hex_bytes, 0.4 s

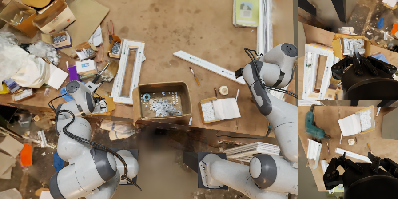R 554 974 332, 0 100 0, -99 0 12, 87. L -374 1143 212, -1 100 -6, -99 -2 -16, 11. Camera 1285, 0 98 20, 100 0 0

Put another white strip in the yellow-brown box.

8008008008008008000007DB84F96181E7E97FAFED
